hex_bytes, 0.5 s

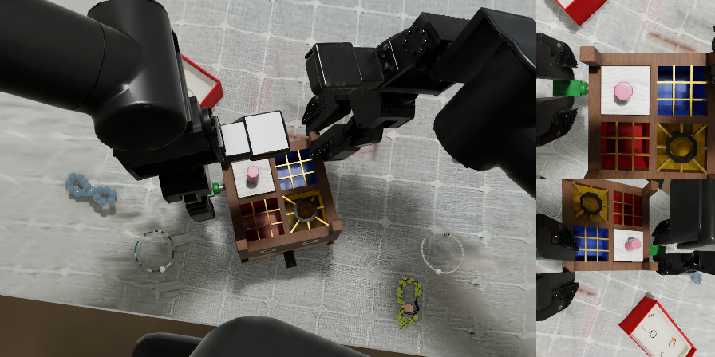R 65 750 262, -49 87 -10, -20 0 98, 14. L -94 792 197, 5 100 1, 20 0 -98, 20. Camera 867, 0 97 26, 100 0 0

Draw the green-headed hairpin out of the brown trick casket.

800800800800800800FFF5AC80D7D48057FD800FFF
